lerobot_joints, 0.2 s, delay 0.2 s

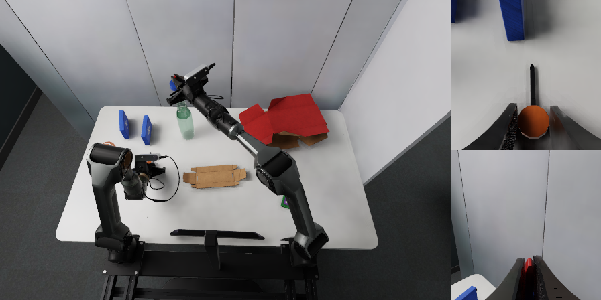R joints 41 128 -114 -14 -11 14, 507 143 352, 73 69 3, 69 -73 1, 5. L joints -10 119 -18 -14 -58 -4, 346 299 13, 80 9 -59, 12 -99 0, 24. Camera -158 -40 978, 51 1 -86, 2 -100 0
{"right_j1.pos": 40.8, "right_j2.pos": 127.9, "right_j3.pos": -113.8, "right_j4.pos": -14.1, "right_j5.pos": -11.0, "right_j6.pos": 13.5, "right_grip.pos": 5, "left_j1.pos": -9.9, "left_j2.pos": 118.8, "left_j3.pos": -18.5, "left_j4.pos": -14.4, "left_j5.pos": -58.3, "left_j6.pos": -3.6, "left_grip.pos": 26}

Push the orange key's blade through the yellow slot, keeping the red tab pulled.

{"right_j1.pos": 40.8, "right_j2.pos": 128.2, "right_j3.pos": -111.6, "right_j4.pos": -11.2, "right_j5.pos": -13.4, "right_j6.pos": 10.6, "right_grip.pos": 0, "left_j1.pos": -9.6, "left_j2.pos": 100.0, "left_j3.pos": -22.2, "left_j4.pos": -18.5, "left_j5.pos": -35.2, "left_j6.pos": 8.2, "left_grip.pos": 0}
